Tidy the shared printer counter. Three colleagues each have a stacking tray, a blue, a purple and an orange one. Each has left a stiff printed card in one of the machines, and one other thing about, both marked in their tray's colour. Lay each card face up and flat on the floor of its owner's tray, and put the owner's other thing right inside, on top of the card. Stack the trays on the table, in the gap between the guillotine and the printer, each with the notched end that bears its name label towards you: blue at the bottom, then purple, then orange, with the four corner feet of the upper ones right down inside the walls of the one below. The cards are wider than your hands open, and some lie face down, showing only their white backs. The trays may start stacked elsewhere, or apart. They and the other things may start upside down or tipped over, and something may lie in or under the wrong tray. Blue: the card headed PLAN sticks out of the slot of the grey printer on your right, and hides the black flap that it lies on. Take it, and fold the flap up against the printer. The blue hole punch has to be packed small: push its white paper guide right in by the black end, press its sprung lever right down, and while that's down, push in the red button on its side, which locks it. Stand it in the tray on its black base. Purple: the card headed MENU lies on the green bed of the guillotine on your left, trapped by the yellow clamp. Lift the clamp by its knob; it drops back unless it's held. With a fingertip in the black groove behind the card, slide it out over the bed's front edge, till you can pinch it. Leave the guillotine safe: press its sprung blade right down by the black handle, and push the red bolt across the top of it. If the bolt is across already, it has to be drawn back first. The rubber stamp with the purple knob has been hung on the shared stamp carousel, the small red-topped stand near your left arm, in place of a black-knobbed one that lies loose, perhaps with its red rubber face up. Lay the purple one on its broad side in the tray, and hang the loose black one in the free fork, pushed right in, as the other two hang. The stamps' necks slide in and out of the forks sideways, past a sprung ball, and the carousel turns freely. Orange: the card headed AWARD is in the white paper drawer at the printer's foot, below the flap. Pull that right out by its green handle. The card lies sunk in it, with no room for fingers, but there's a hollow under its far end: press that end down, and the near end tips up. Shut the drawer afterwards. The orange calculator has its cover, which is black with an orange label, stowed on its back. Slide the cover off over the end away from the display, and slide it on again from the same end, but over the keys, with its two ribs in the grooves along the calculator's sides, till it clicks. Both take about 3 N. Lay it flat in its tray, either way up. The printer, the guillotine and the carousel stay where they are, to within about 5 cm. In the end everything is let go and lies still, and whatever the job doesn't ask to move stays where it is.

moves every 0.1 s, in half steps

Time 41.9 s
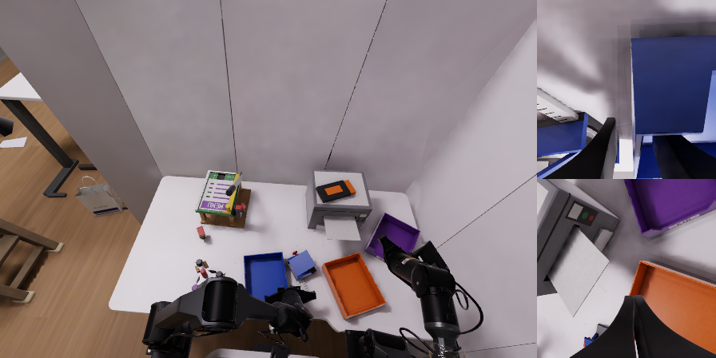C552 R591685325506582556557544430000 L520741312494582557400500491024

R506496499
R504496500
hold
R501496502
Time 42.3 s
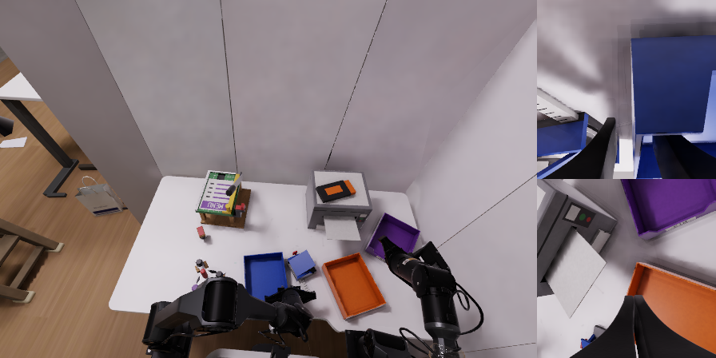C552 R592685324507583556557543430000 L520741312494582557400500491024

R499496503
R499496503
hold
hold
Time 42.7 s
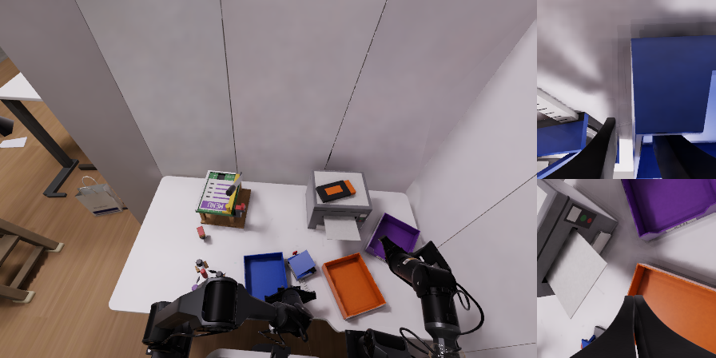C552 R592684324507582556557543430000 L520741312494582557400500491024

hold
hold
L500500500500500500476
L500500500500500500476
L500500500500500500490
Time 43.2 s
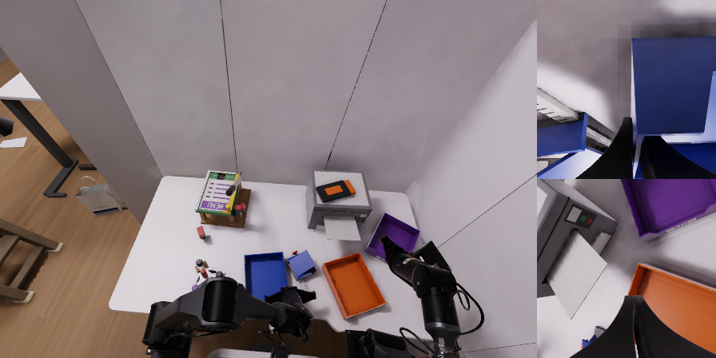C552 R592684324507582556557543430000 L520741312494582557400500491003

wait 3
L500466500
L497432499
L497414499
L497408502
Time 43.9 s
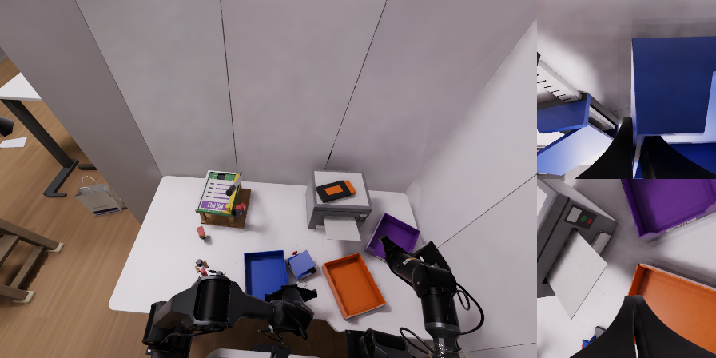C552 R592684324507582556557543430000 L520734311495582557400500491003

L498434504
L498460504
L497476502
L497482502
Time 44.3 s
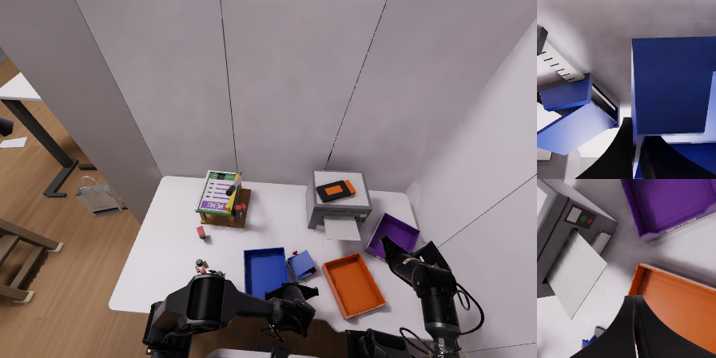C552 R592684324507582556557543430000 L520729311495582557400500491003

L498482504
L498480504
L499484503
L500488500
